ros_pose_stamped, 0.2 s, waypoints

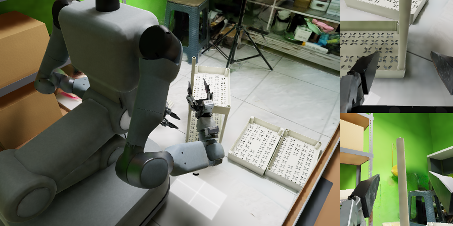R 223 -211 476, 56 64 53, 75 -66 0, 64. L 235 -115 170, 41 -76 -50, -88 -47 0, 64. Camera -498 -622 1054, 59 45 -67, 61 -79 0
right_pose: {position: {x: 0.2234, y: -0.2105, z: 0.4765}, orientation: {x: -0.439, y: -0.200, z: -0.797, w: 0.362}}
right_gripper: {position: 0.0637}
left_pose: {position: {x: 0.2352, y: -0.1148, z: 0.1704}, orientation: {x: 0.744, y: -0.445, z: 0.427, w: 0.256}}
left_gripper: {position: 0.0644}

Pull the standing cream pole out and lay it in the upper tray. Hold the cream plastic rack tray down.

right_pose: {position: {x: 0.2352, y: -0.1953, z: 0.4902}, orientation: {x: -0.443, y: -0.201, z: -0.796, w: 0.360}}
right_gripper: {position: 0.0619}
left_pose: {position: {x: 0.2443, y: -0.1330, z: 0.1589}, orientation: {x: 0.746, y: -0.443, z: 0.426, w: 0.256}}
left_gripper: {position: 0.0619}
